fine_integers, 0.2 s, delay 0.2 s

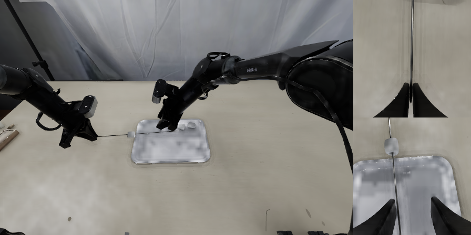R 354 48 84, 2 61 -79, 100 -2 0, 39. L 314 276 52, 2 -35 -94, -100 -9 1, 1. Camera -15 -4 459, 71 0 -70, -1 -100 -1
35374,4825,8384,-18666,-18259,-6428,3884,31399,27584,5173,21185,-19417,3724,140

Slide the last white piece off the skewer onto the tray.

32565,12355,8255,-17519,-19105,-6028,3970,31397,27577,5174,21179,-19420,3725,0
